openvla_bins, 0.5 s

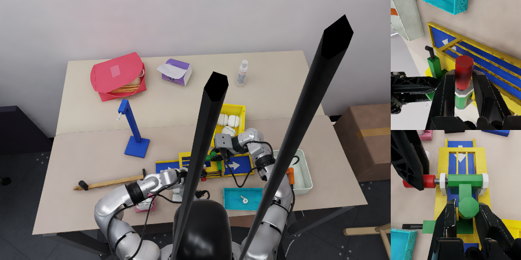R 58 91 974, -71 40 57, -10 -87 49, 18. L 26 157 955, 65 7 76, -72 39 57, 18. Camera 1004, 1 -49 -87

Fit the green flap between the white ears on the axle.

128 128 128 128 128 128 16 128 121 132 127 128 129 9
